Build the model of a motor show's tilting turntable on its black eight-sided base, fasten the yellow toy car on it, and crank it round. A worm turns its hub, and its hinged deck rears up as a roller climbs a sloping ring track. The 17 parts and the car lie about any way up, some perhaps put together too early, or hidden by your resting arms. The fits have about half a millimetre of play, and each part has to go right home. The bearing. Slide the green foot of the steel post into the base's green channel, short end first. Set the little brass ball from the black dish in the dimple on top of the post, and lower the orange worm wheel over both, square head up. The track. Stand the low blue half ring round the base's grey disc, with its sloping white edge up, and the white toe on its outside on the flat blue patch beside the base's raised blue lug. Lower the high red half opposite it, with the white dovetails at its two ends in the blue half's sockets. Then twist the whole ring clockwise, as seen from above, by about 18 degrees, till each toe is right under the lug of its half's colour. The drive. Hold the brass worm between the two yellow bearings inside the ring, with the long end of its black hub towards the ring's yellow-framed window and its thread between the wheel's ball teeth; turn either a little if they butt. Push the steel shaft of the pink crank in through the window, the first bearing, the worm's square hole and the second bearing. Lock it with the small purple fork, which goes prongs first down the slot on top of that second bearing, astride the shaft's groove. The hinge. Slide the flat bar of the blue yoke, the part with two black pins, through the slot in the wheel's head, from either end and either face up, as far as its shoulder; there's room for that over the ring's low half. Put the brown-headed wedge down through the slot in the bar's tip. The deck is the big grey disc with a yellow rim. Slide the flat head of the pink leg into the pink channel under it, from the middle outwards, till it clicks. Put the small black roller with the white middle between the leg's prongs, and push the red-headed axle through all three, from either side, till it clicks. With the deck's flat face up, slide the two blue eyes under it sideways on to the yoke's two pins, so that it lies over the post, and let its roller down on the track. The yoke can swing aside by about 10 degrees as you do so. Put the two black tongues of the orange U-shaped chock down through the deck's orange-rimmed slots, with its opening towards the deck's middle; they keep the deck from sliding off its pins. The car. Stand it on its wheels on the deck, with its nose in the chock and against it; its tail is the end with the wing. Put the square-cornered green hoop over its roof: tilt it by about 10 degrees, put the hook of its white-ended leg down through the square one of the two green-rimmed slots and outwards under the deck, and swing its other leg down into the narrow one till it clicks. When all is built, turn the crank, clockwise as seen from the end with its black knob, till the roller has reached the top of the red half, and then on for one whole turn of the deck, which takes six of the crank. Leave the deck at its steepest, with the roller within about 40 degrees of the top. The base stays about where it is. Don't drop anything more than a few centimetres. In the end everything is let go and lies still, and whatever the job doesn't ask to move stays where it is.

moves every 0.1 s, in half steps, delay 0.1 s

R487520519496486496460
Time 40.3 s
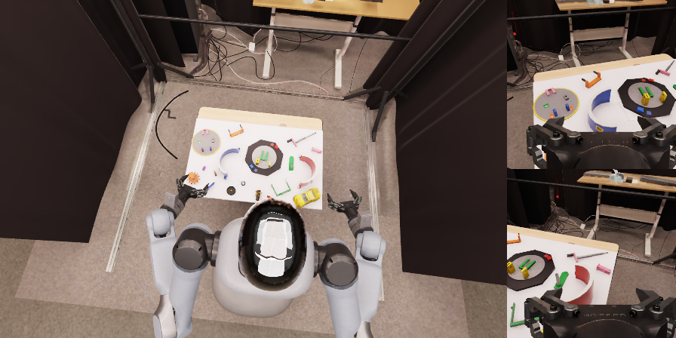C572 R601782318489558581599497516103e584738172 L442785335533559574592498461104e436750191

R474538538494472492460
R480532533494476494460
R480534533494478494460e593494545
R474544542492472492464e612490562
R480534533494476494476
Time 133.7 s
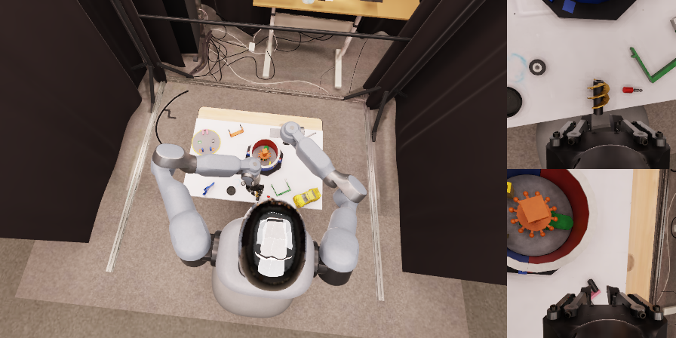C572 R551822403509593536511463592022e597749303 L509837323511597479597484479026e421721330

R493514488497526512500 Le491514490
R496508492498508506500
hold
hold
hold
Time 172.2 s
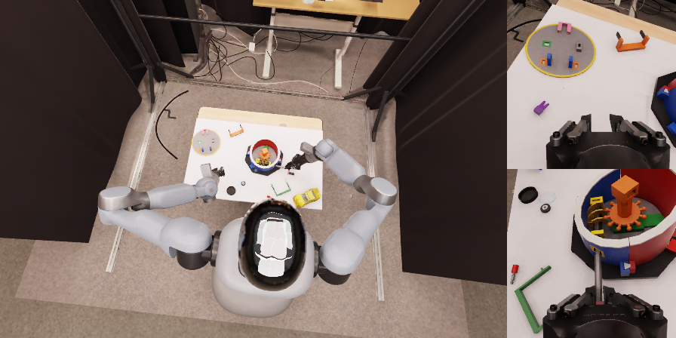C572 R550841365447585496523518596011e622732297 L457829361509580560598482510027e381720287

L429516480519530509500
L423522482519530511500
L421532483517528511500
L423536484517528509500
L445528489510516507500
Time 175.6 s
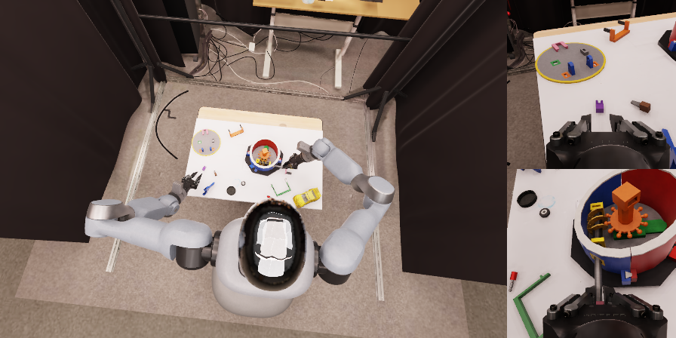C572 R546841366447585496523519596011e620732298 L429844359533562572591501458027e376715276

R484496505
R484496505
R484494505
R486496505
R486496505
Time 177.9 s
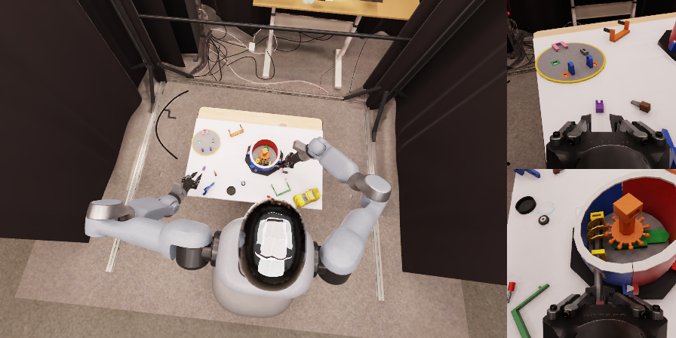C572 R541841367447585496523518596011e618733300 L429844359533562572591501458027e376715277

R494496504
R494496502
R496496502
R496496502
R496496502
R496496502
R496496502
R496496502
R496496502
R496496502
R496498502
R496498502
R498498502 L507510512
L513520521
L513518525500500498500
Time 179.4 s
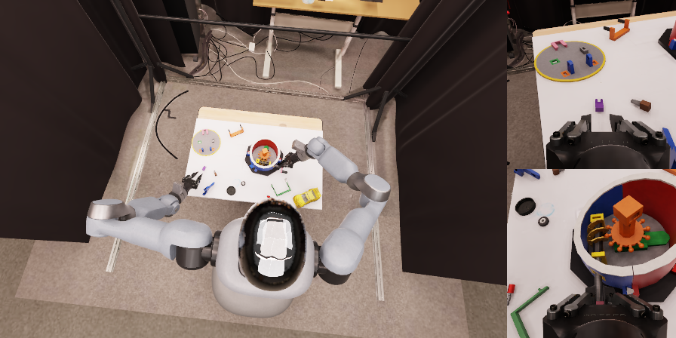C572 R540841367447585496523519596011e618733300 L430846359533562571591500458027e376717277

L506510528
L501508524
L505506520
L503506518
L501504518
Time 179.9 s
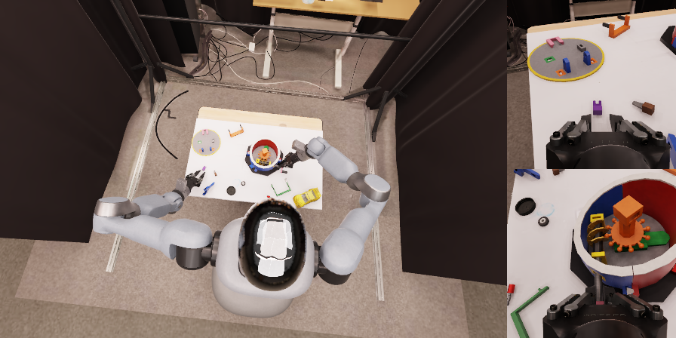C572 R540841367447585496523519596011e618733300 L432849363533562571591500458027e378721280

L501500514
L501500512
L503502514
L505502514
L502502508
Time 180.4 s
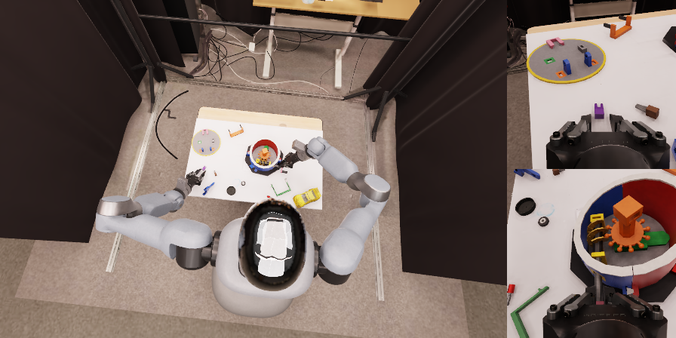C572 R540841367447585496523519596011e618733300 L432850366533562571591500458027e379723281

L500502504
L498502502500500500478
L498502502500500500478
L500502500498500500485
L502500500498500500493
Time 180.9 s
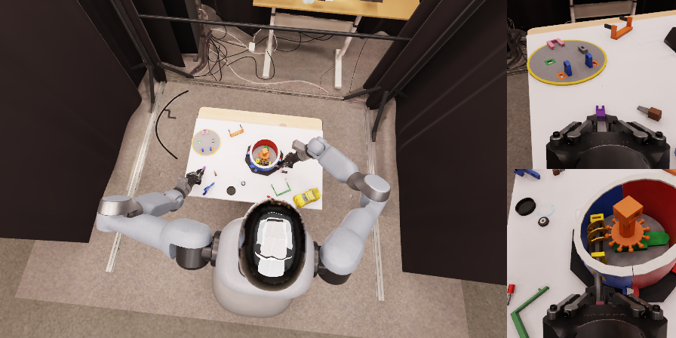C572 R540841367447585496523519596011e618733300 L432851366533561572591500458013e380723281

L502502500500500500493
L500502498500500500493
hold
hold
hold
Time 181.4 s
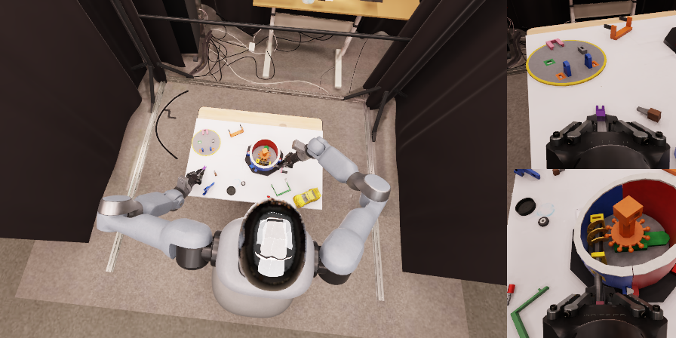C572 R540841367447585496523519596011e618733300 L433851367533561571591500458013e379722281

hold
L500476498
L502450498
L519410509494490494490
L537388514487482491490
L555372517487482487490
L557374513485482487490
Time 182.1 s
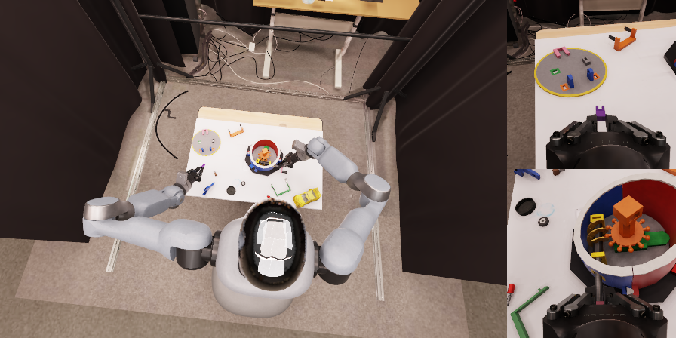C572 R540841367447585496523519596011e618733300 L435835366528567568594494466013e375712276

L555376513485482489490
L557374515485482489490
L559386513483478487490
L561394514481476487490
L565424514481476487490
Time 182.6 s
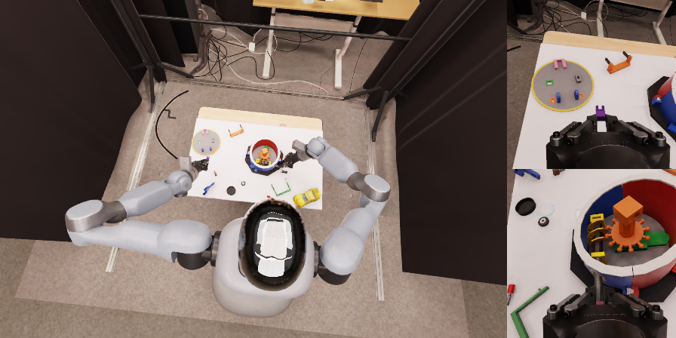C572 R540841367447585496523519596011e618733300 L446809367522577560598481489013e373702271

L563448516481474487490
L563476512477474485490e517554543
L559482517479474487490e521560547
L555496511477472487490
L553496511477472487490
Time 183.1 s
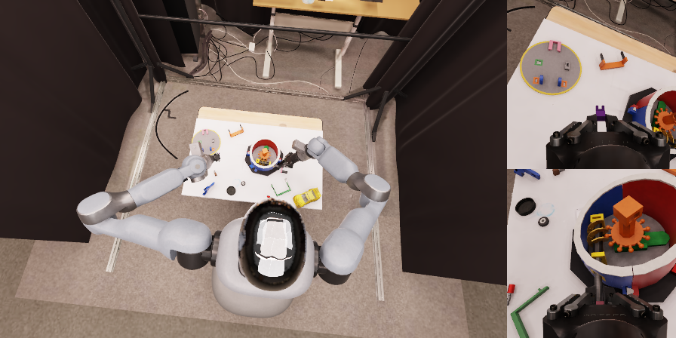C572 R540841367447585496523519596011e618733300 L461802368518587547594471518013e377711281

L551490519479472487490
L549490519477472487490
L551492517477472487490
L549492519479472489490
L551494517477472489490
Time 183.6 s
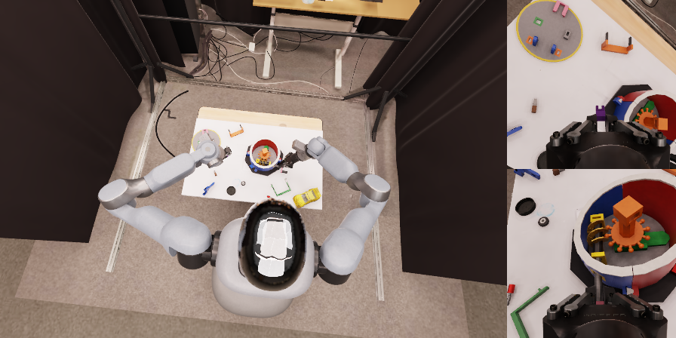C572 R540841367447585496523519596011e618733300 L474802369518594530583469547013e385722295

L551492517477470487490e549546545
L549492519477470487490e550546539
L549498511475470487490
L549504511475472487490
L551504515475472487490
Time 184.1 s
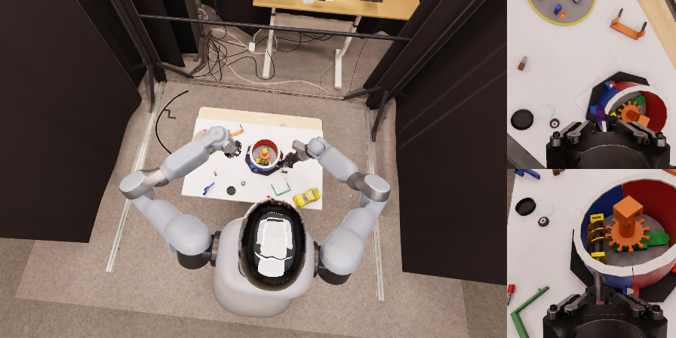C572 R540841367447585496523519596011e618733300 L488802370523596514565474572013e398733306

L549518515475470489490e558548525
L549530515475470489490e561558516
L547550507475472487490
L541558508477474489490
L529546508484480493490
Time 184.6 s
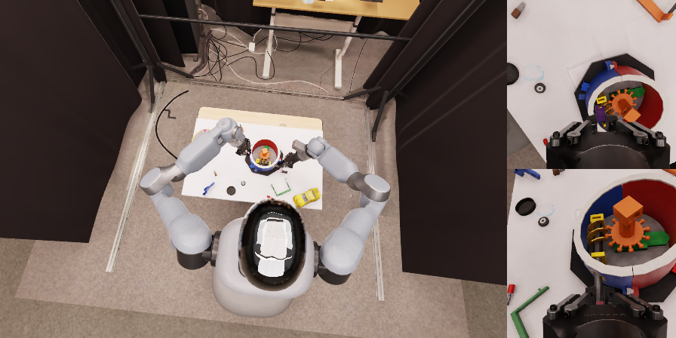C572 R540841367447585496523519596011e618733300 L501809372531595499543486589013e411744311

L529544508484480493490e552552491
L529544510484480493490e557558487
L532548500484482493490
L516532503490488495490
L508526506494492496490
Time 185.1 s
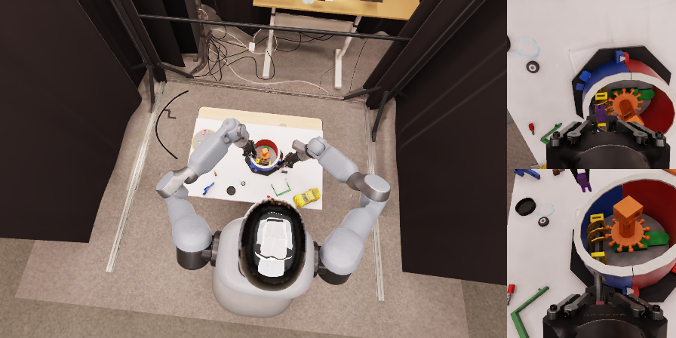C572 R540841367447585496523519596011e618733300 L509821373537592492529497596013e422754310

L504526506496494498490e527526486
L506524502496494498490e529530484
L508518500496496496490
L502514502
L502510504498496500490
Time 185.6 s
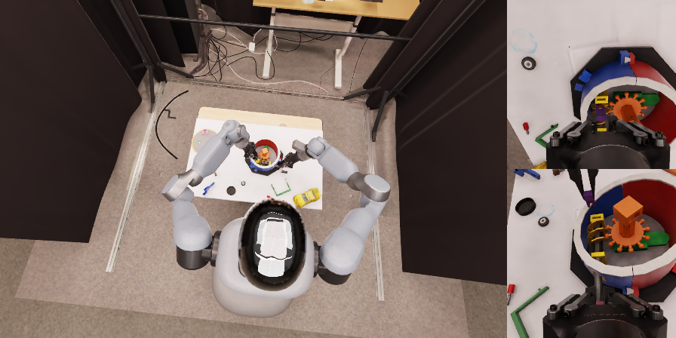C572 R540841367447585496523519596011e618733300 L510826374539591490526499597013e427758308

L504510502
L504510504e516514493
L502510504498498498490e516514491
L504508500
L498504502
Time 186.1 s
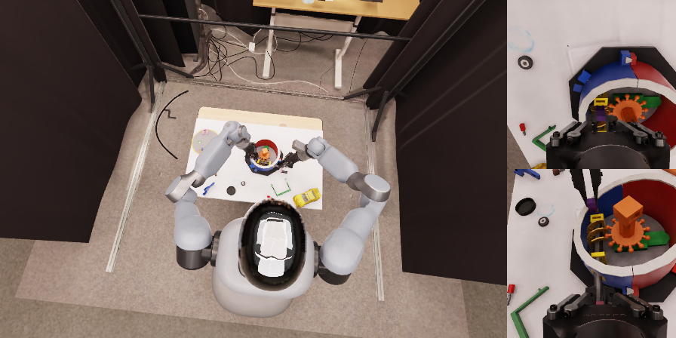C572 R540841367447585496523519596011e618733300 L511829374540591489524501597013e430760307

hold
L502496502
L502496504
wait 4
L500502502
L502508504500498498490
L502512504
L500510500
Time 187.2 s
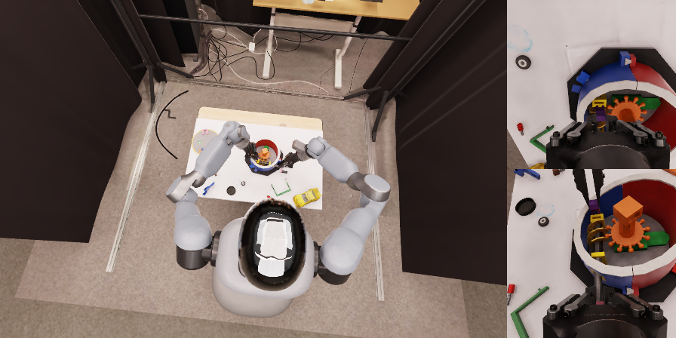C572 R540841367447585496523519596011e618733300 L512830375541591490523501597013e430761307

L500508498
L500510498
L500512498e509512489
L500514496e509512489
L500514496
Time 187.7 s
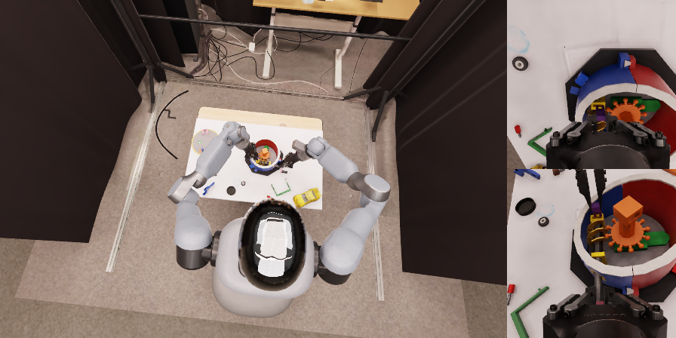C572 R540841367447585496523519596011e618733300 L512832375541590490523500597013e432762306

L496520494
L500500500
L500500500500500500490
hold
hold
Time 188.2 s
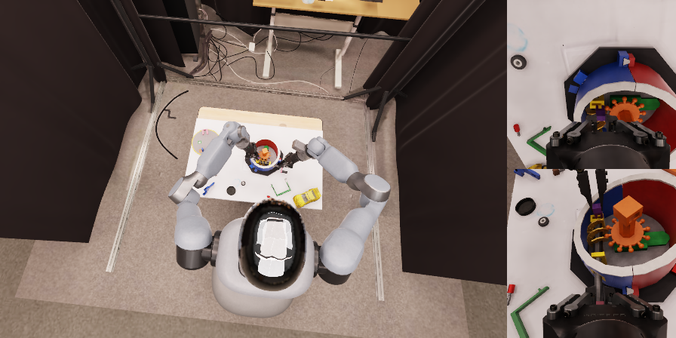C572 R540841367447585496523519596011e618733300 L512832375542590490523500597013e432762306

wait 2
L494502496
L492500492
L492502492
L492502492
L494504496
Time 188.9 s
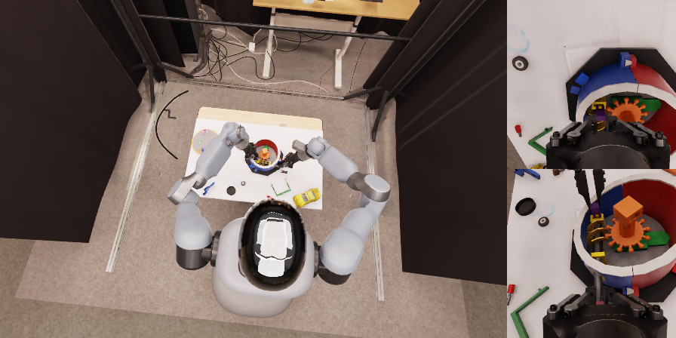C572 R540841367447585496523519596011e618733300 L512832374542590490524500597013e431762305

L496506498
L498510500
L498512500
L496514500
L496516500
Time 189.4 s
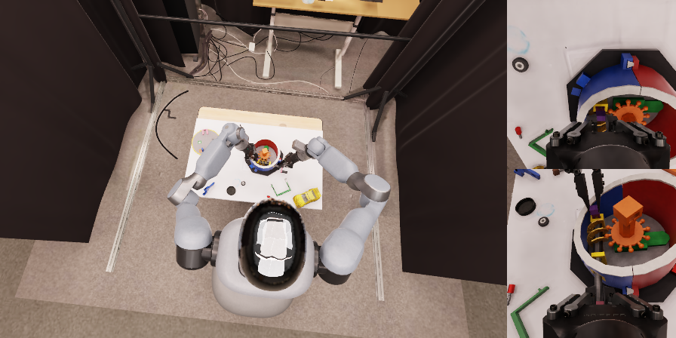C572 R540841367447585496523519596011e618733300 L511833374542590490524500597013e431763305

L496514498
L496514498
L496512500
L496514500
L496512498
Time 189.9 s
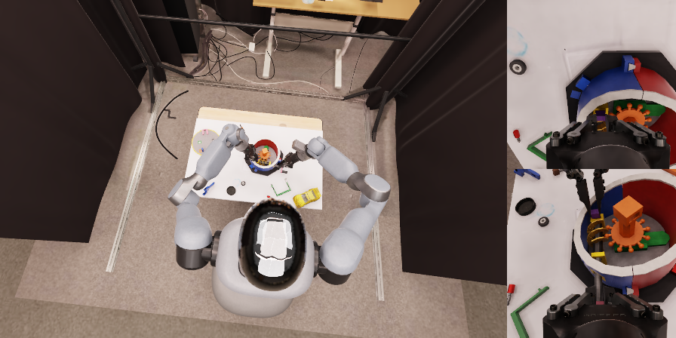C572 R540841367447585496523519596011e618733300 L511836374543590490524500597013e432763304

L496508498
L496506498e510504499
L496506498e510504499
L498506498
L496506500
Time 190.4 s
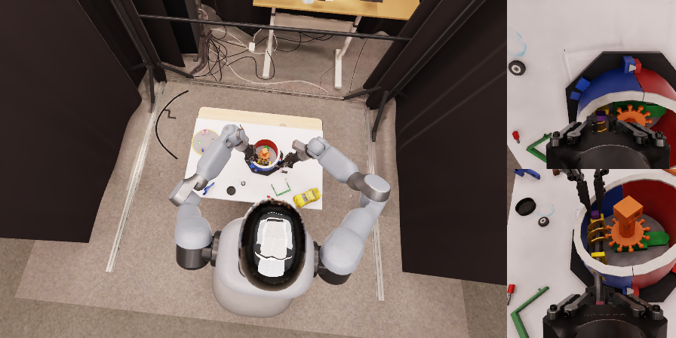C572 R540841367447585496523519596011e618733300 L511836374543590490524500597013e433764304

L496506498
L500500500
hold
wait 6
R500500500500502500514 L500500500500500498514
R500500500500502500511 L500500500500500498506
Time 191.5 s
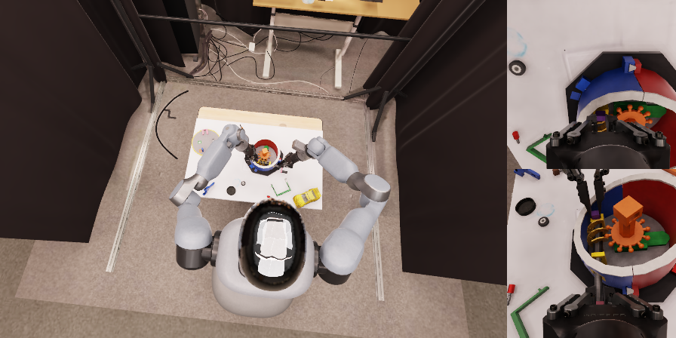C572 R540840367447584496523519596011e618733300 L511836374542590490524500597014e433764304

R502502498500500498509
R509516489
R509516489
R509516489
R509514489
R509514489
R509512489
R509512489
R509512489
R509512489
R509512489
R510512491
R508508494
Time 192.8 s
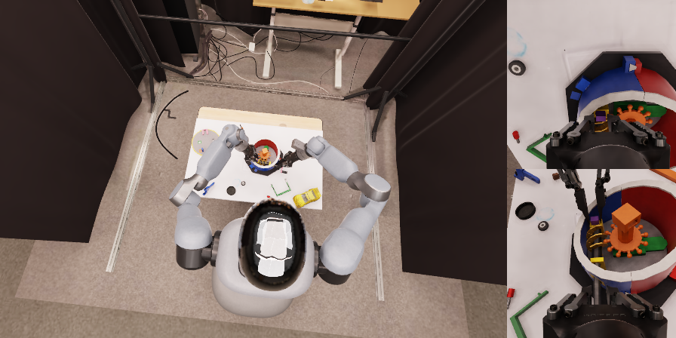C572 R539839368446584497523518596021e618733300 L511836374543590490523500597019e433764304

R504506496
R504506498
R504506498
R504504498
R502504496
R502504496
R502504496
R504504498
R504504498
R502504498
R502504498
R502504498
R502504498
R502504496
R502502498
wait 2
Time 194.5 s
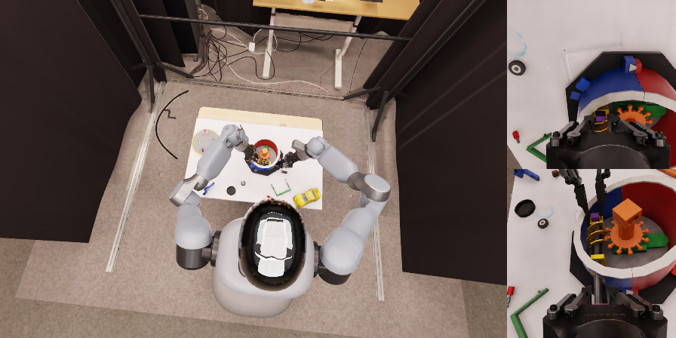C572 R540840367447585497523518596021e618733300 L511836374543590490523500597019e432764304

hold
R514480499 L488478503
R528462500 L478454505
R524446503506494500500 L466456502506512502500
R508444502510486501500 L462468494512526503500
R484450495516476505500 L461488482514534505500
R473458492522472505500 L463498480516536507500
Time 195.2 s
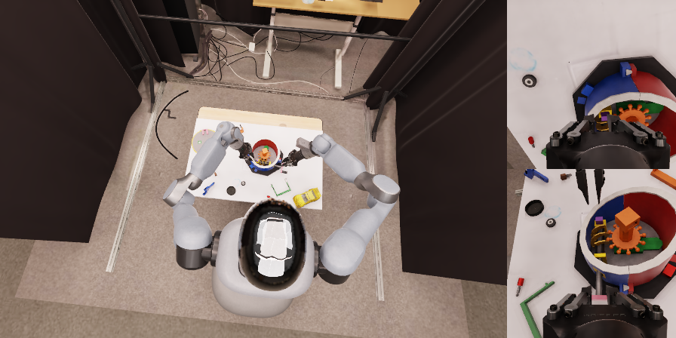C572 R544831367447585497517514598021e623728298 L504829373540591489535496594019e426761303

R467462486522470503500 L463502478514536507500
R465460488522470505500 L461504476512536507500
R465460490524470505540e510494491 L461504478512536507500
R469464488524470503540e509496489 L461506476512538505500e458474498
R463460486522470505539 L461506476512538505504e456468501
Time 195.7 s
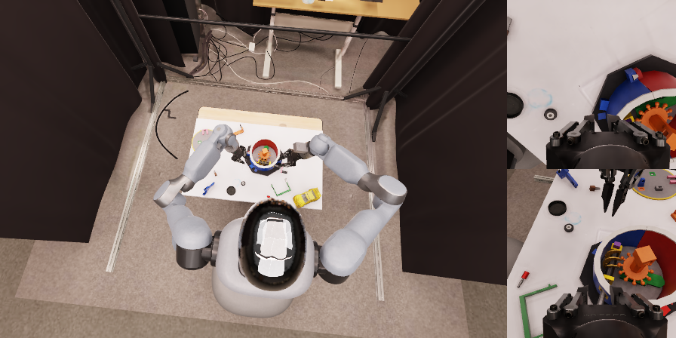C572 R537822364446584500491494599041e626724297 L494830368532594489563487576019e418758302

R465462488522470505520 L459502482512538507500
R469460492522470505509 L465498482510538507500
R467462488522470505500 L463500480510538505500
R467462490522470505500 L459502482510538505500e458460502
R467462488522470505500 L459504480510538507500e456454505
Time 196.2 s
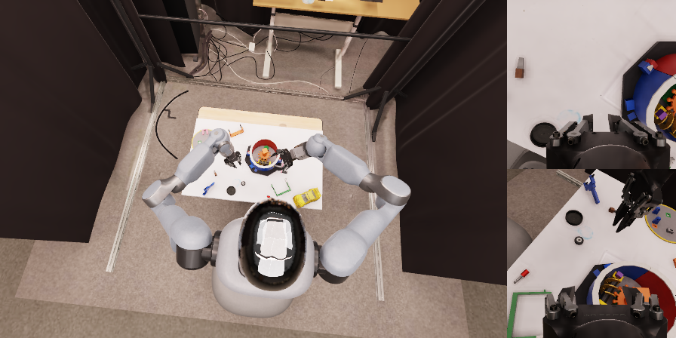C572 R529814361442582501465474590070e628722296 L484831362523597489586485549022e409752300

R469462490524472505500 L461502480510538507500
R469462488524470505500 L463500482508538506500
R467462488522470503500 L463502480506538506500e468458506
R467460490522470503500e500502500 L461502480506538506500e469452510
R465460488522470505500e500504498 L457500482506540508500
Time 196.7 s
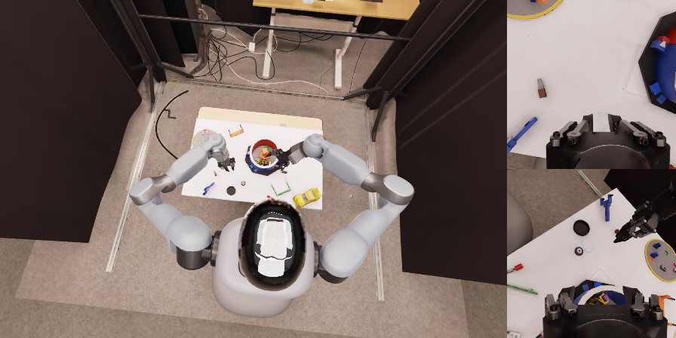C572 R522805359440580503445456571070e628719296 L473833357515598490598487516022e400740302

R465462486522470505500 L461500482506538508500
R461486488518476505500 L459500484506540508500
R454504495512484503500 L453498487506540508500e498344572
R470512494504492502500 L449498487505540510500e516358563
R490506497 L447496487505540510500
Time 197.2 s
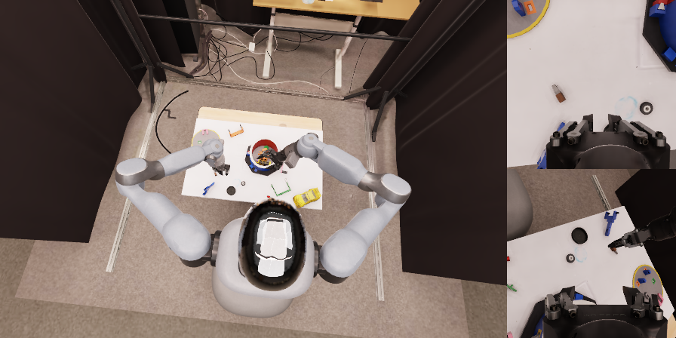C572 R513801357437578502434445551070e627720298 L464834351507599490598491481022e395713313

L455498487504542508500
L457500480502540508500e532420534
L461500480500538508500e534432532
L465498488500534508500
L473498492500524506500
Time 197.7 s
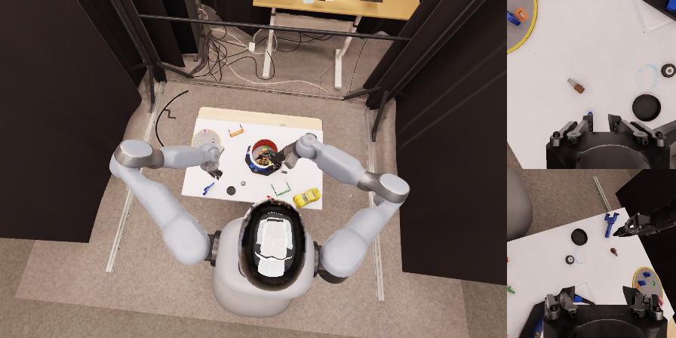C572 R513802357437578502434445551070e626721298 L453835346497600492586498449022e401693322

L486508493500514502500
L492514496500510502500e531478522
L494516498500506502500e540474530
L490508505502506502500
L490508505
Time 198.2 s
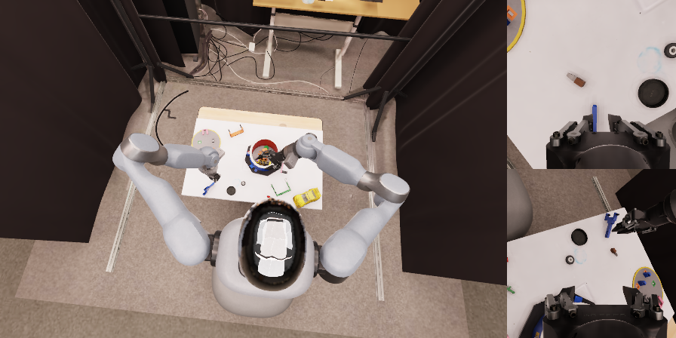C572 R513802356437578502434445551070e626721298 L450837344495600492580499440022e407688326

L494510500500504502500e533480522
L494510500e546476527
L490506507502506502500
L490504509
L496502502e525486513
